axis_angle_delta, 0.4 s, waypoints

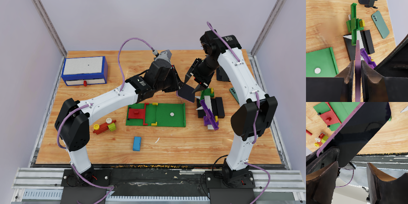R 318 -132 240, 10 35 -93, -48 -80 -35, 45. L 344 -96 229, 64 -58 -50, -27 -78 56, 8. Camera -196 -4 958, 52 2 -85, 1 -100 -2

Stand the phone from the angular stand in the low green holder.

right position: -0.1 -0.5 -0.7; rotation: -0.78 0.55 0.29 2.9; gripper: 4.5
left gripper: 0.0
